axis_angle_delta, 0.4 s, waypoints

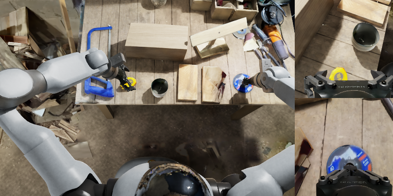R 522 -472 10, 31 1 -95, 3 -100 0, 1. L 498 110 100, 12 -44 -89, -94 -33 4, 101. Camera 67 42 1169, 30 0 -95, 0 -100 0

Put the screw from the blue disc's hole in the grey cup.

right position: -0.9 -0.2 2.9; rotation: 0.01 -0.33 0.95 0.1; gripper: 0.0
left position: 0.0 0.0 0.0; gripper: 10.2
